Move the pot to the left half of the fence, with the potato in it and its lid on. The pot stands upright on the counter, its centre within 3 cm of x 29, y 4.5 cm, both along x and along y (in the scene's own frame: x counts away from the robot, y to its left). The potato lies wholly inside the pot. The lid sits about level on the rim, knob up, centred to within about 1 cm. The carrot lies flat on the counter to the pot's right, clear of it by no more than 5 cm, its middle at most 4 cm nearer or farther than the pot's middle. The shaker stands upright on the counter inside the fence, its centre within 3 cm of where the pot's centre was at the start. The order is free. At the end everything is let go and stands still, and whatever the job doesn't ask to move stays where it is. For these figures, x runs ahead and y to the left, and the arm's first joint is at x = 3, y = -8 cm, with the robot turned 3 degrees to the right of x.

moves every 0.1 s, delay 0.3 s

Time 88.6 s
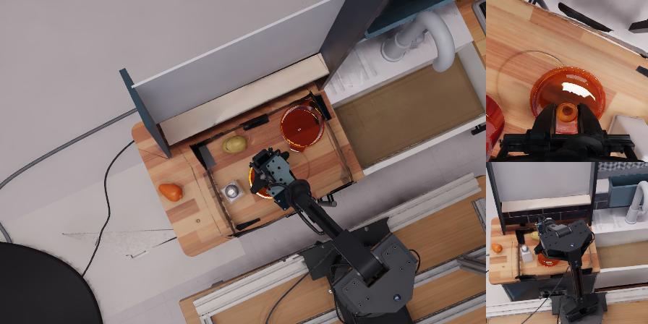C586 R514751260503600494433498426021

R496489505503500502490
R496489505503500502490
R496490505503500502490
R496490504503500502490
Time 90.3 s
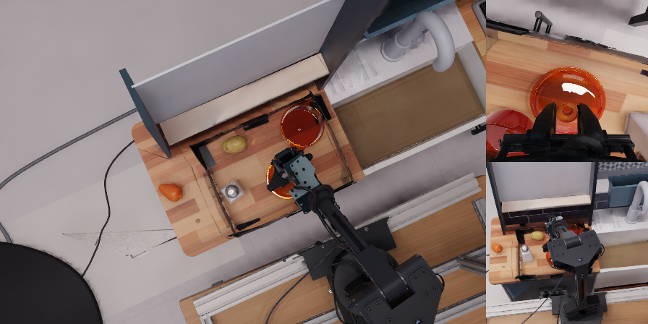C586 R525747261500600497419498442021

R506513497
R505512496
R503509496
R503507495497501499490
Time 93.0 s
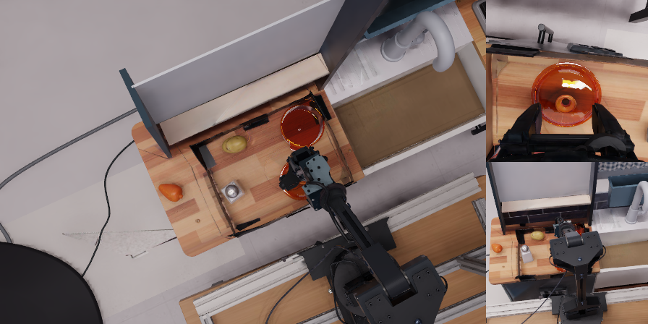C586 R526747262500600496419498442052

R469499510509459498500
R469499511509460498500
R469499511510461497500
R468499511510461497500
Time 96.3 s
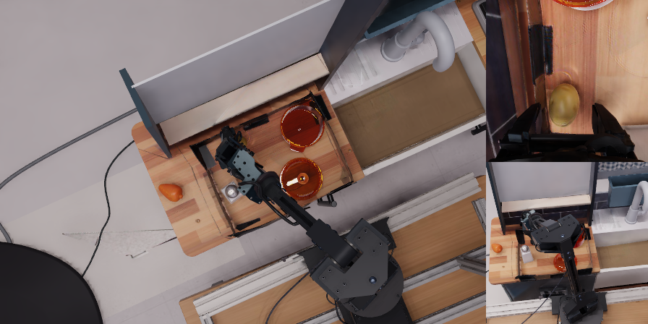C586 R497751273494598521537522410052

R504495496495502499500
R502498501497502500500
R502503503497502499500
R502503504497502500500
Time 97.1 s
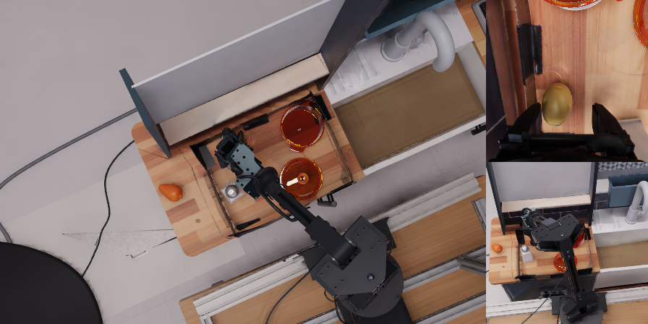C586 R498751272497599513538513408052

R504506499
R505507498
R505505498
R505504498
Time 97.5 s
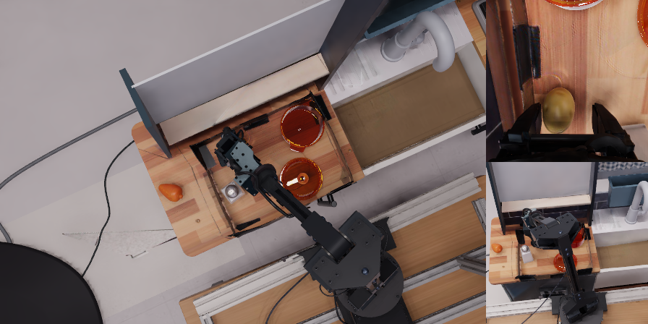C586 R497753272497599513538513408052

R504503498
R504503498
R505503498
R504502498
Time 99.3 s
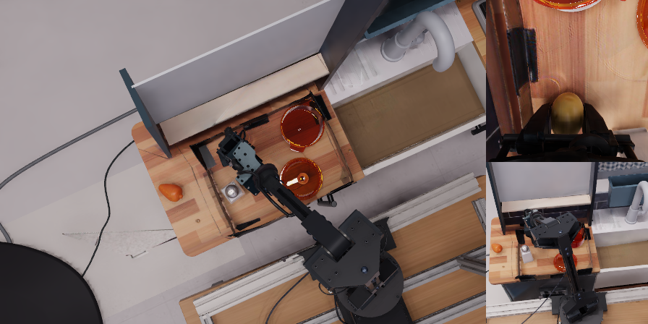C586 R498754272497599512536512408030

R502477497
R502473497
R501480499
R499489500
R499494501
R500495501
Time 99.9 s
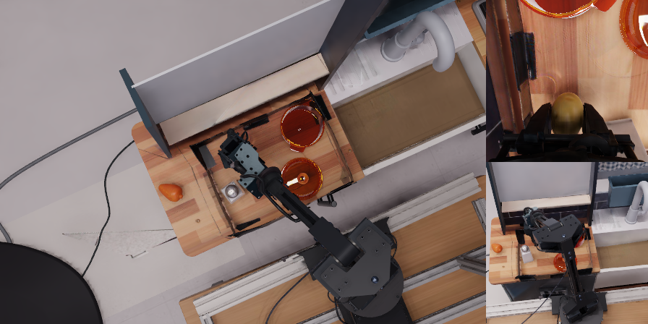C586 R500748270498599511536511407030

R500495501
R499495500
R499496500
R500498501
hold
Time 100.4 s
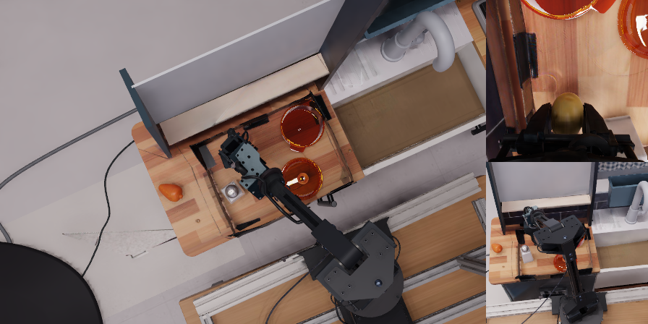C586 R500747270498599511536511407030

hold
R508493502500497500490
R518488504499494499490
R533484508497490498490
R544484510496486497490
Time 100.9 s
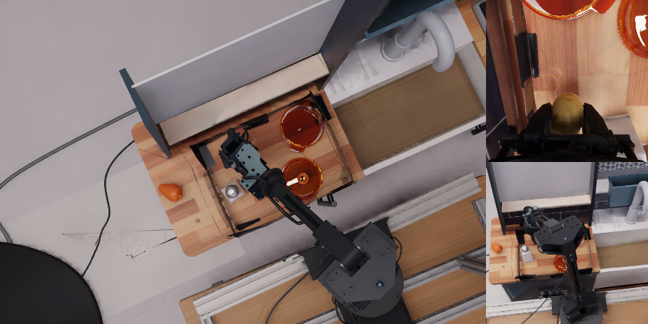C586 R500746271498599511538511408030

R550491518496484497504
R552499523495482497500
R544510523495486497490
R534517522496491498490
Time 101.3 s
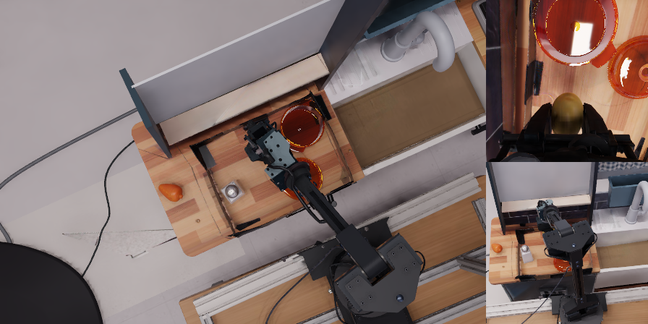C586 R515740275499600507559506419030

R520523514496494499504
R511526509498497499500
R504523506
R502520502499500499490
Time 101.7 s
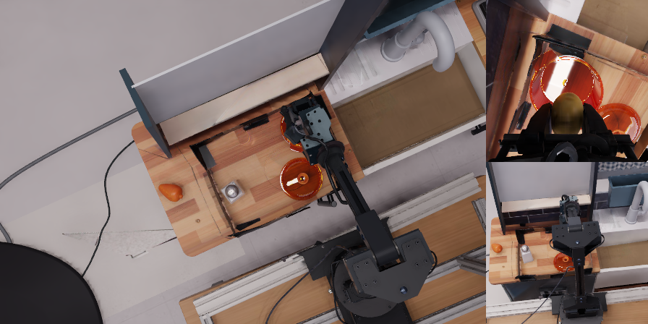C586 R530744282502600501572499430030

R501515501
R501513501499500500504
R501509500
R501506500
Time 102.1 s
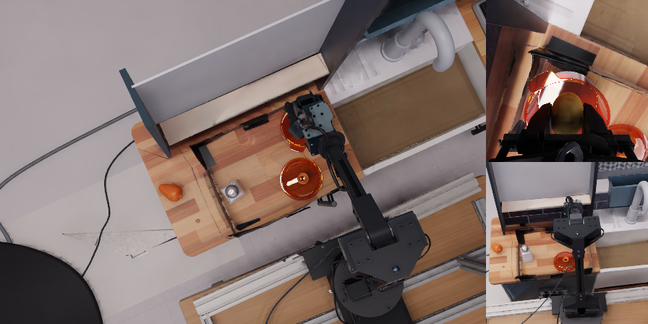C586 R531750284502600502572500431030

R501505500500499500490
R501505499
R500506499499500499504
R501506499
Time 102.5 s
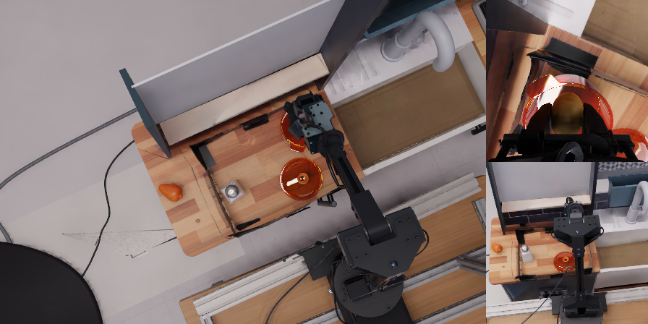C586 R531750284502600502573500431030

R500504499499500500490
hold
R500501499500500500504
hold
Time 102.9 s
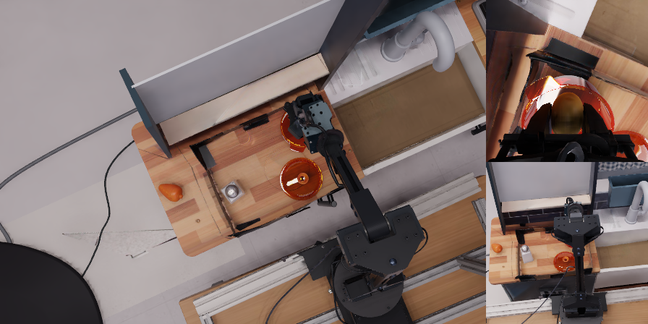C586 R531751284502600501573500431030

R500501500500500500514
R500500501500500500508
hold
hold
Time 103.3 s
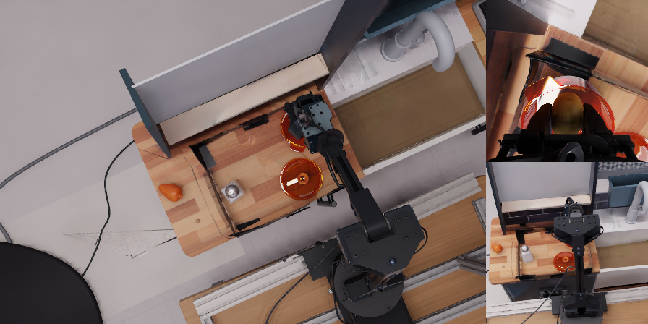C586 R531752284502600501573500431033

hold
hold
hold
R500491501
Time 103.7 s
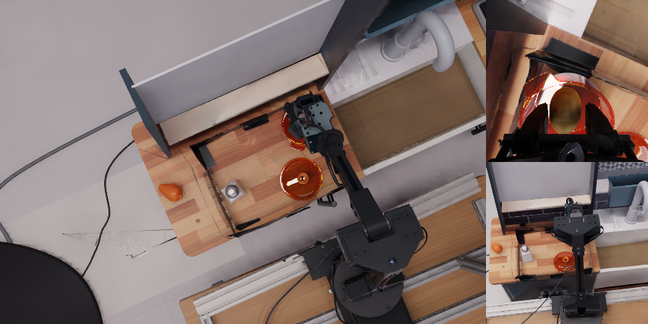C586 R531752284502600501573500431038

R499482502
R503476498501501501500
R507472496504501502500
R512476489507503504500
R516484481507505506500
R515491483506505505500
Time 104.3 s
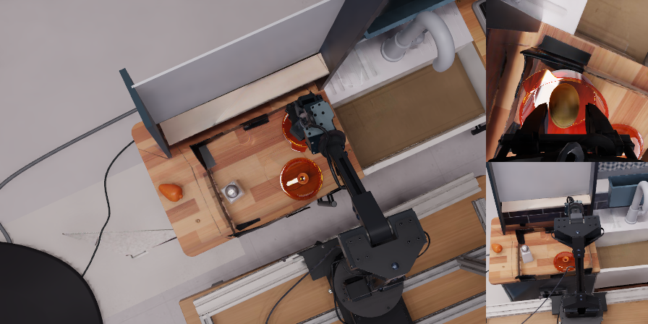C586 R532746283502600501572499431038

R512493489506504503500
R506496495504501502500
R502496499
R500497501
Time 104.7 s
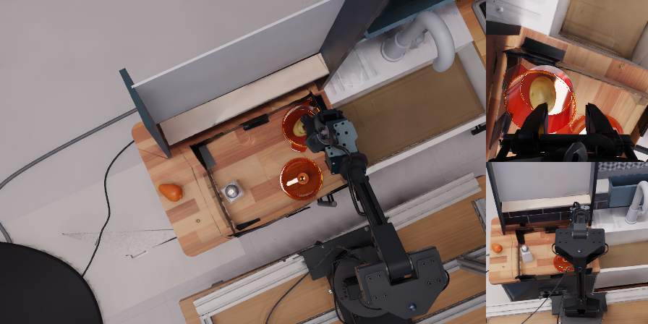C586 R538743276497600507567507426038

R500497500
R500496500
R499497500
R499497501
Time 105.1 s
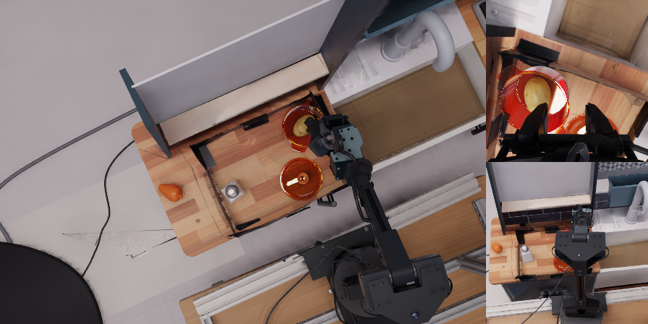C586 R539743276496600507567508426038

hold
hold
hold
hold
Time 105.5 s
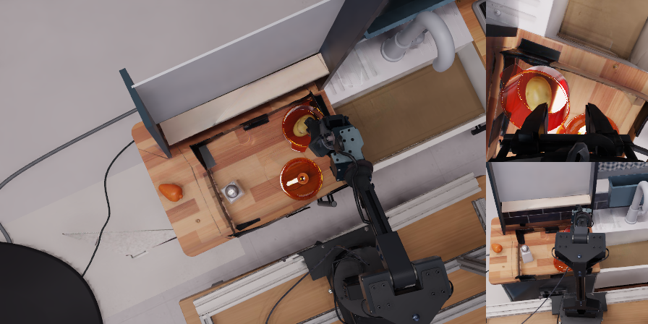C586 R538742276495600509567509427038

hold
R500506500499500499484
R499512500499500499484
R499518499498500499491
R499522498497500499500
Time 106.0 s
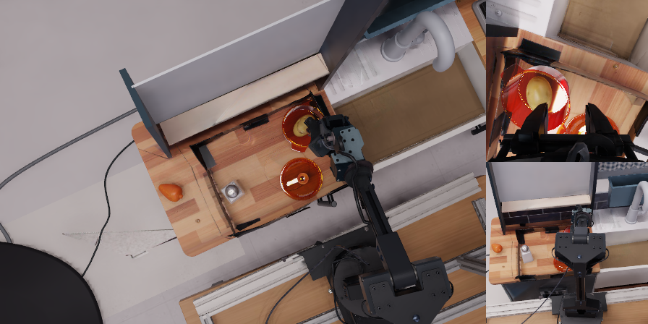C586 R538742276495599509567510427031

R499521498497500499500
R499519498
R499514498
R499512497
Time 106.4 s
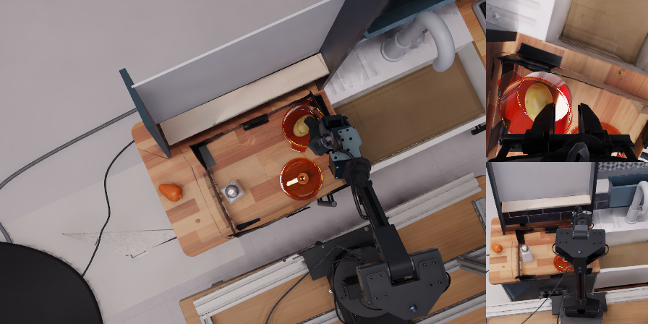C586 R539748277496599510566511426022

R498508497
R498506497
R499504498
R499504498
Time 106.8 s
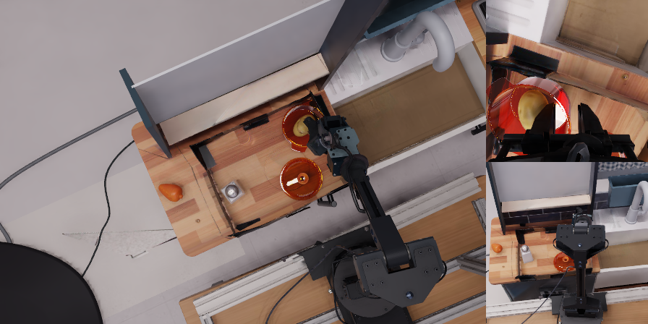C586 R539751277496599510566510425022

R498504497
R499503498
R498503498
R499502499
hold
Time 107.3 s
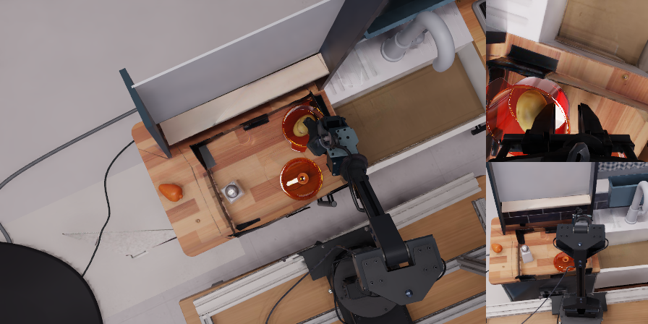C586 R539751277496599509566510426022

hold
hold
R500500500500500500477
R500500500500500500477
R500500500500500500489
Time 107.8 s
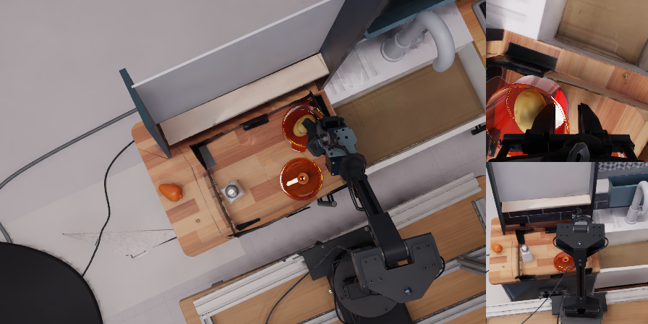C586 R538752277496600509566509426022

R500501500500500500495
R500500500500500500495
R500500500500500500495
R499491502
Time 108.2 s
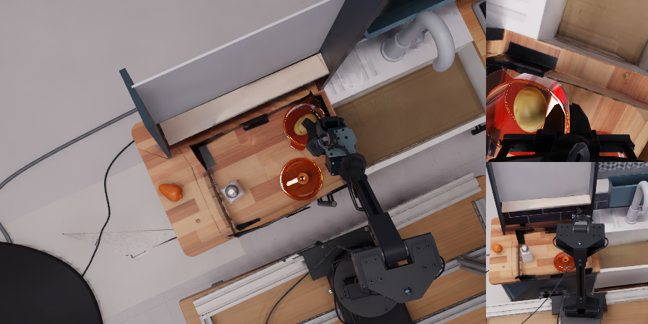C586 R538752277496600509566509426005

R498482503
R497476501
R496472502
R495478505503500501495
R497488505503500501495
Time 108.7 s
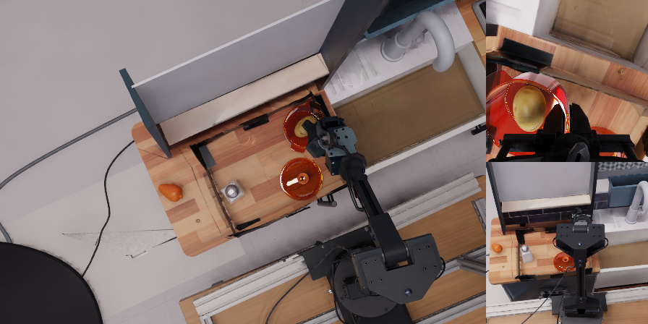C586 R538750275496600504566505425005

R499494503
R499494503
R499494504
R500494503
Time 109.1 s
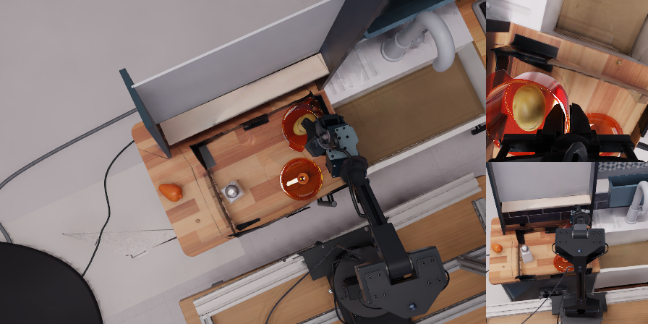C586 R537745276495600505566507425005

R499495503
R500497502
R500498501
hold
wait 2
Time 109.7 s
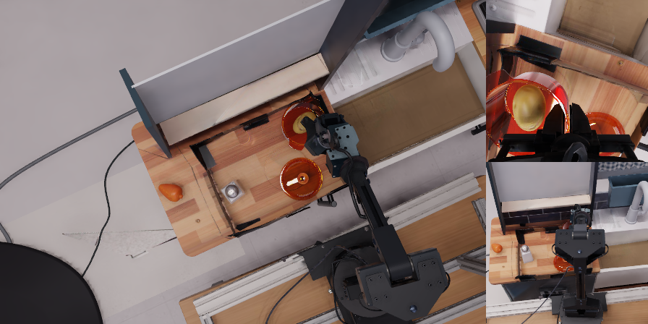C586 R537744276495600506566508425005

hold
R492497493500496500495
R484493487500491500495
R472492477500481500495
R465494472500474500495
R464506470500471499495
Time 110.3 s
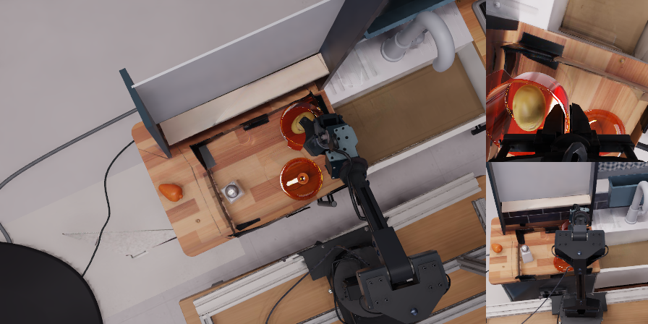C586 R534742275494600507569509428005

R466516471499472499495
R477523479499478499495
R486526486499485499495
R496526490498492498495
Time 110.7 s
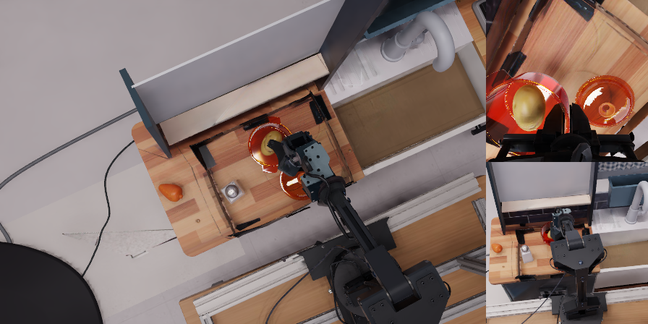C586 R520741266491599507589511456005

R500522493498496498495
R502518494498498498495
R502515494498499498495
R502511495
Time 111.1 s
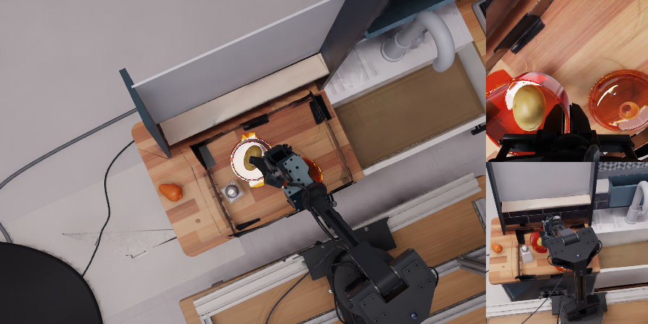C586 R516748263491599507594511469005

R503508495
R503506496
R503506496
R503506496
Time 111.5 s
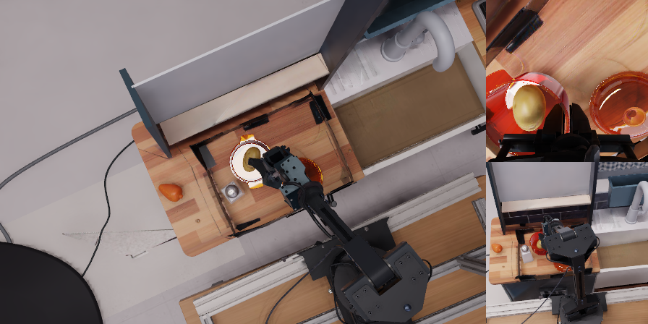C586 R516750263491599507595511470005

R502506497
R502505497
R501502498
hold
hold
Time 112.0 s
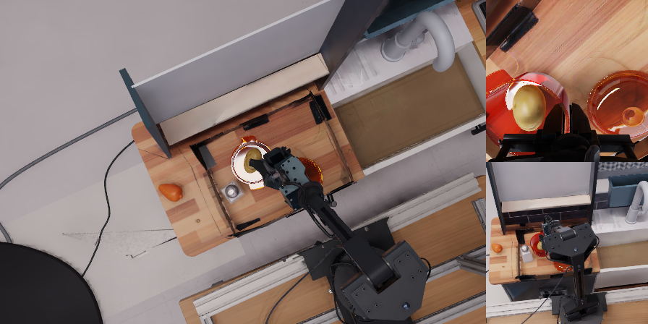C586 R516751262492599506595510470005

hold
hold
R500501500499499500519
R500500501500500500519
R500500501500500500515
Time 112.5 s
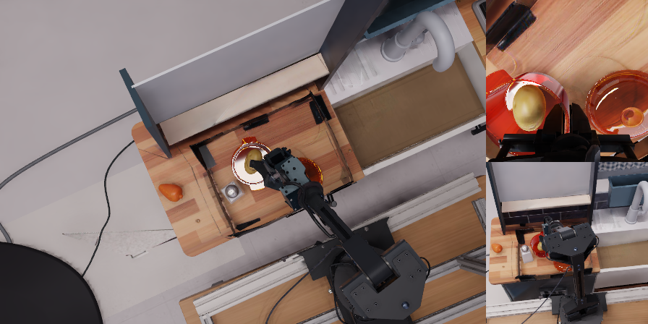C586 R516752262492600506595509470005

hold
hold
hold
hold
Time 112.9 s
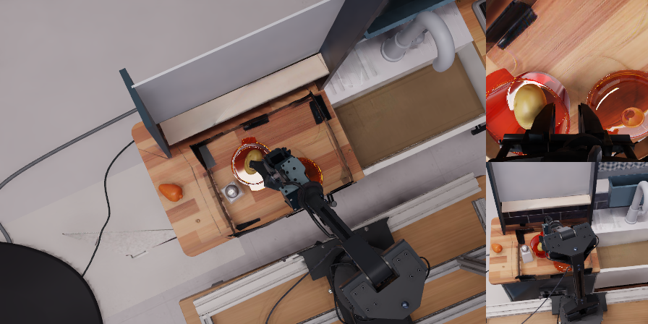C586 R516752262492600505595509471023

R499490502
R498480503
R495469502497507501500
R491459501496514503500
R483461496492522505500
R476466492489529507500
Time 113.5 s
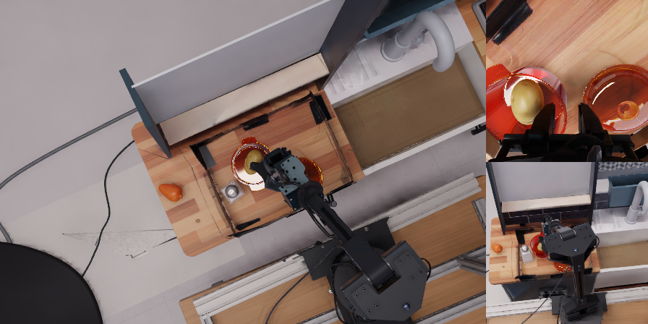C586 R516748261494600500594506467023

R470477489488529506500
R465486485488527506500
R470493486491518504500
R478497490494511503500
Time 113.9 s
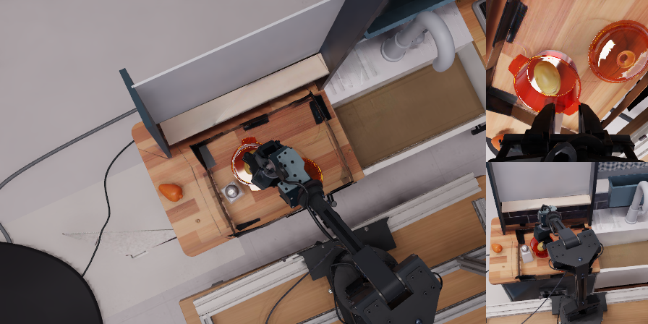C586 R508736259485598489573503432023

R488499495497505501500
R495499498
R498498500
hold
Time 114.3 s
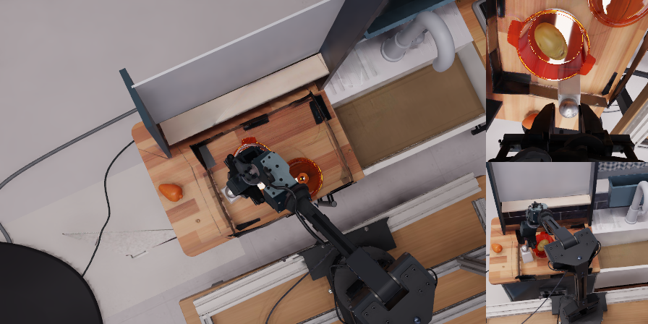C586 R499734254478596484559500419023

R498498501
hold
hold
hold
hold
